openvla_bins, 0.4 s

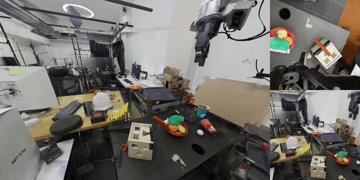R 280 -109 369, -11 98 16, -70 4 -71, 86. Camera 564, 1 -94 -35

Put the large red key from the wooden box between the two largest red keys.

125 159 140 126 114 150 141
